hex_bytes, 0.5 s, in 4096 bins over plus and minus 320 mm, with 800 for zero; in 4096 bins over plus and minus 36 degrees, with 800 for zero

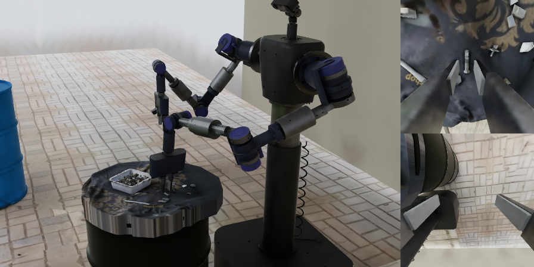R -203 765 2223, 1 100 0, -31 0 95, 90. L -143 854 1663, -8 99 13, 82 -1 57, 23. Camera 889, 0 34 94, 100 0 0

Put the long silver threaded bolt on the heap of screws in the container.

8008008008008008000148097F7858800800800C1E
